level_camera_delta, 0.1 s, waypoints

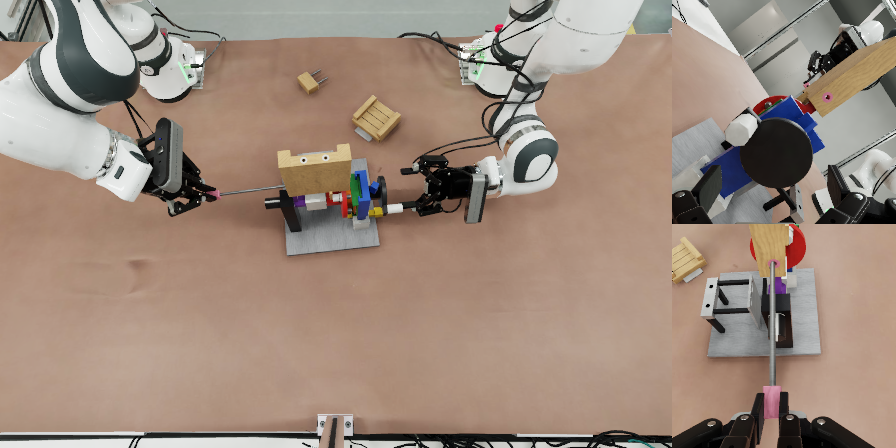R -278 667 313, 48 87 10, 11 5 -99, 16. L 135 762 365, -99 0 -11, -6 -83 56, 89. Camera 932, -2 94 34, 100 2 0

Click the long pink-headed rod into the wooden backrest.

R497496500498501504484 L500499500500500500500
